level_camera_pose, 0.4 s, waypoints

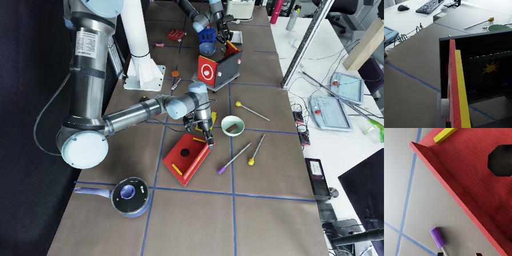R 98 895 520, 23 90 -38, -18 43 89, 41. L 252 831 1251, 32 68 -66, -90 -1 -44, 9. Camera 1024, 1 82 57, 100 -1 0
R524724380523590462482543589041 L563708563532568434410499456009

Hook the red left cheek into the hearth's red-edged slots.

R527725377518592464474539588040 L563708563532569435411500455030
